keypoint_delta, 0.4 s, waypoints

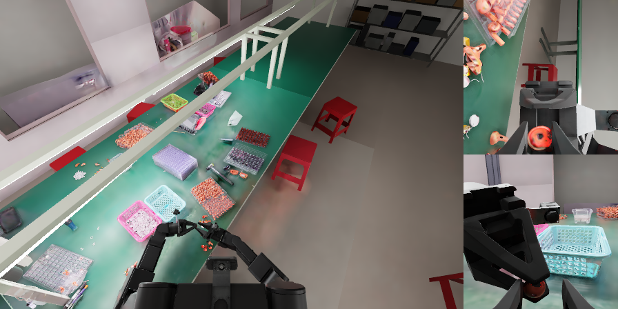R -169 1120 468, -91 -19 36, 36 4 93, 28. L -189 1116 469, 93 26 27, 29 -96 -7, 17. Camera 1215, 1 75 66, 100 -1 0

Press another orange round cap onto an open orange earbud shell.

R499501499500500498499500498 L500500500499504500501496500
